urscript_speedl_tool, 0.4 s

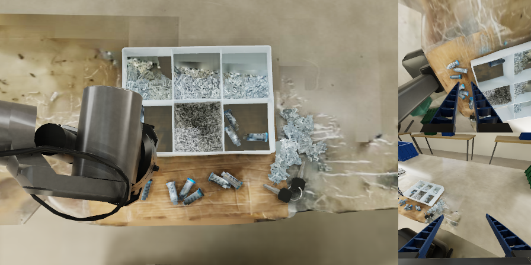R 412 654 44, -30 59 75, 93 0 37, 101. L -92 831 69, 0 100 0, 29 0 96, 27. Camera 893, 0 99 15, 100 0 0

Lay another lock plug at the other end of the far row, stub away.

speedl(in_tool([0.000, 0.000, 0.000, 0.00, 0.00, 0.00]), a=5) # right
rq_move(0) # right
speedl(in_tool([-0.010, -0.031, 0.024, -0.01, 0.00, 0.74]), a=5) # left
rq_move(185) # left
